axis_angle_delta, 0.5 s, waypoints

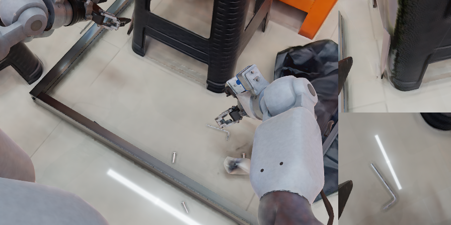R 529 -178 103, 18 40 -90, 96 -26 7, 101. L 539 221 224, 80 -10 -59, -13 -99 -1, 101. Camera 83 -309 951, 35 27 -89, 61 -79 0

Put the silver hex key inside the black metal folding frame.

right position: -0.3 0.8 -2.8; rotation: -0.33 0.28 0.90 16.0
